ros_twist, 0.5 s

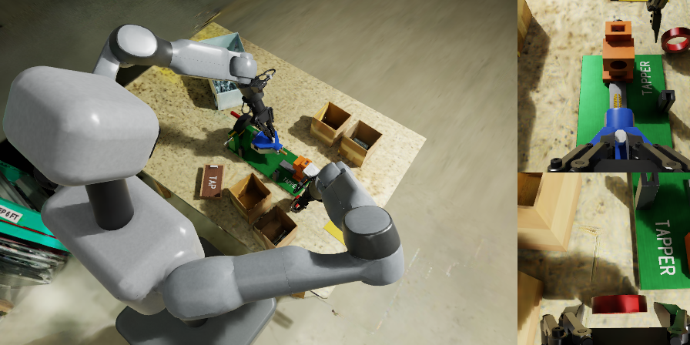R 471 -166 30, 1 34 -94, 100 -2 0, 74. L 582 36 126, -1 -52 -85, -100 1 0, 13. Camera -47 -406 1143, 41 33 -85, 63 -77 0

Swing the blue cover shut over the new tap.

right_twist: {linear: {x: 0.000, y: 0.000, z: 0.000}, angular: {x: 0.00, y: 0.00, z: 0.00}}
right_gripper: {position: 0.072}
left_twist: {linear: {x: 0.000, y: -0.002, z: -0.005}, angular: {x: 0.06, y: 0.01, z: 0.00}}
left_gripper: {position: 0.011}
